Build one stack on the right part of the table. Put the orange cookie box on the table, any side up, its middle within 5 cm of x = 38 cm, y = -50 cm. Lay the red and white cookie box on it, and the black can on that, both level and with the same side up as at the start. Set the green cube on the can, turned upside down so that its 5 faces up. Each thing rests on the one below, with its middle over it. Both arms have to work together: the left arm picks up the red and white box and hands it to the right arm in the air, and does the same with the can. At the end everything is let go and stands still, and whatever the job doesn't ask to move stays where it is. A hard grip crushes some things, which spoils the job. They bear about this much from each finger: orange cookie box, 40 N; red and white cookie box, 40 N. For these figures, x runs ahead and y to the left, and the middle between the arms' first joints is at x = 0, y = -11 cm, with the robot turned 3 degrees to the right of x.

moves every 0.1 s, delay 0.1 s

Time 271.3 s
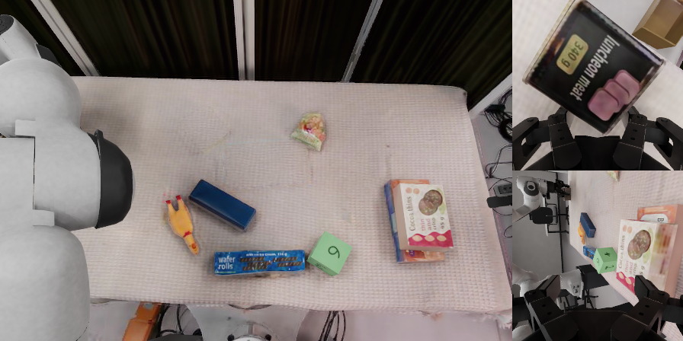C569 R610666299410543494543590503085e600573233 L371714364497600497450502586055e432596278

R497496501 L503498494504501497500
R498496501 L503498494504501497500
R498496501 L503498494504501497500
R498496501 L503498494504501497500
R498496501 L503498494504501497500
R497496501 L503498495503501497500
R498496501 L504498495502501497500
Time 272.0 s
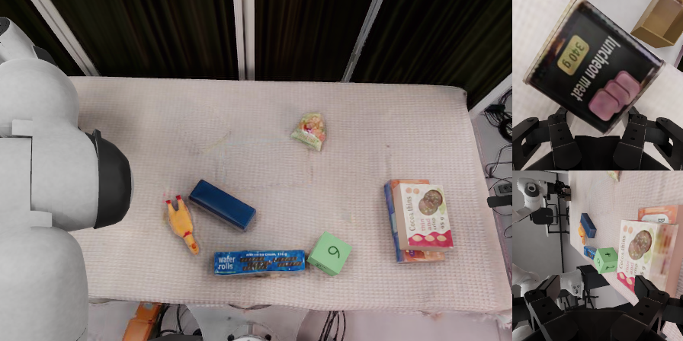C569 R610666299410543494543590502085e600573232 L371713364498600498450500587055e432596278

R498497500 L505499497
R498498500 L505500498
R498498500 L504501499
R498498500 L504502500
R498498500 L504502500
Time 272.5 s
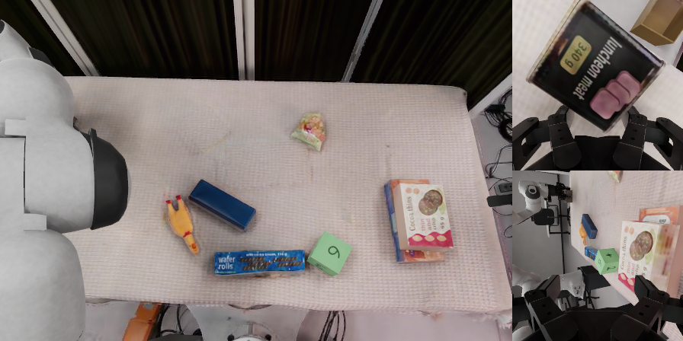C569 R610665299409542494542591502085e600572232 L371712363499600500450500587055e432594277

R499498500 L504502500
L504502500
L504502500
L504502500
L503502500
L502501500
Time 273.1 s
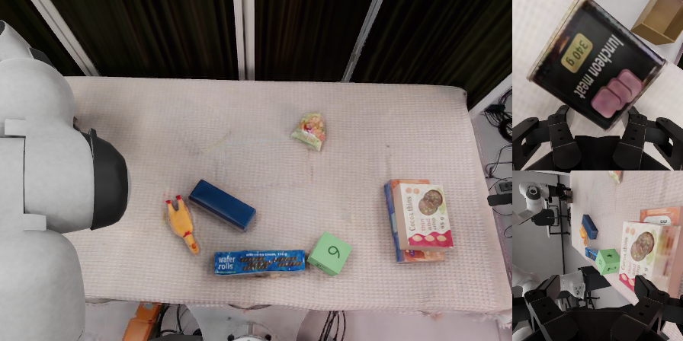C569 R610665300409542495542591502085e600572232 L372713363499600500451500587055e432594277

hold
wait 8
L498501500
L497501499
L492500496
L488500494
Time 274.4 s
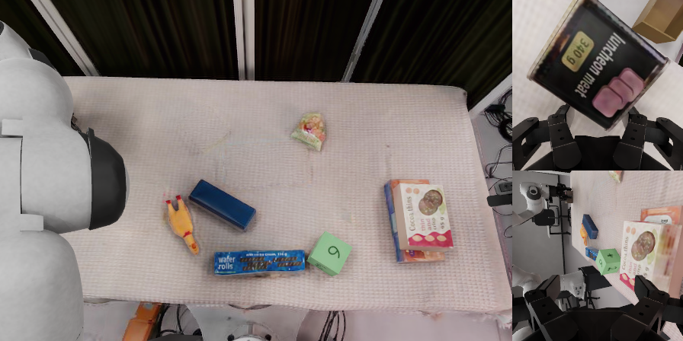C569 R609665299409542495542591502085e600572232 L372713362500600500451500587055e431593277

L485500492
L483500490
L483499489
L484499490
L488499492
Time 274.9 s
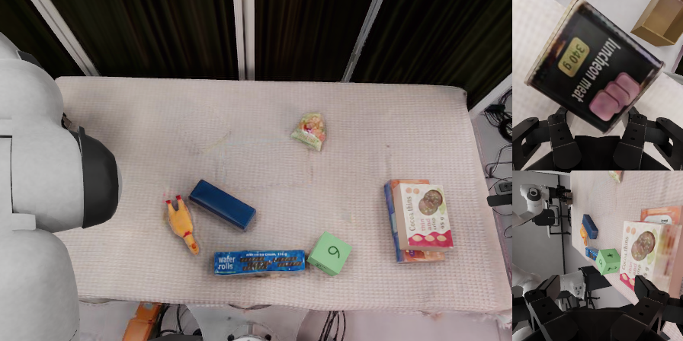C569 R609665299409542495542591502085e600572232 L367713360501600500451500587055e429593277

L490499493
L492500494
L491500494
L492500494
L491500494
